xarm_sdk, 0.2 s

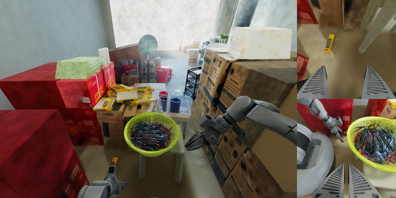R 465 -180 112, 1 61 -79, 100 -1 0, 11. L 427 231 -184, 50 0 -87, 0 -100 0, 119. Base. Camera 39 26 669, 86 1 -51, 0 -100 -1
right.set_servo_cartesian([465.4, -179.7, 112.4, 179.9, -37.9, 89.3])
right.set_gripper_position(75)
left.set_servo_cartesian([427.5, 231.5, -183.5, -179.7, -30.1, 0.0])
left.set_gripper_position(840)
base.move(0.0, 0.0, 0.0)

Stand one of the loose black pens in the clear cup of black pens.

right.set_servo_cartesian([465.5, -179.8, 112.5, 179.8, -37.9, 89.4])
right.set_gripper_position(68)
base.move(10.0, 2.1, 0.0)
